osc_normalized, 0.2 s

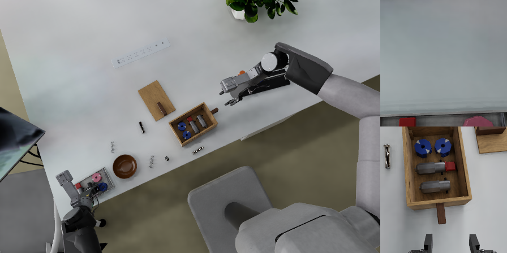R 526 -100 164, 2 55 -83, 100 -1 2, 42. L 435 575 22, 45 5 -89, 11 -99 0, 25. Camera 283 172 1120, 20 -9 -98, -41 -91 0

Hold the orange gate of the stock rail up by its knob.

[-0.010, -0.057, -0.034, -0.072, -0.041, -0.202, -0.24, 0.001, -0.002, 0.000, 0.000, 0.000, 0.000, 0.26]
